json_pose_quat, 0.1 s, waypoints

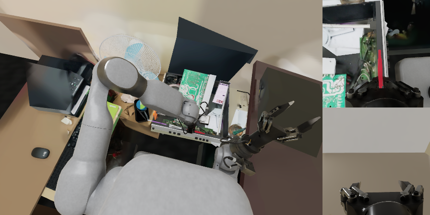R 333 -345 620, 43 -33 84, -18 -94 -28, 88. L 363 -140 86, 0 -26 -96, -100 5 -1, 9. Camera 100 -7 1028, 36 8 -93, 23 -97 0
{"right": {"position": [0.333, -0.345, 0.620], "rotation": [0.053, 0.235, -0.161, 0.957], "gripper": 0.088}, "left": {"position": [0.363, -0.140, 0.086], "rotation": [0.093, 0.684, -0.717, 0.095], "gripper": 0.009}}

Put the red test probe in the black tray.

{"right": {"position": [0.334, -0.344, 0.620]}, "left": {"position": [0.361, -0.131, 0.116], "rotation": [0.092, 0.688, -0.714, 0.095], "gripper": 0.000}}
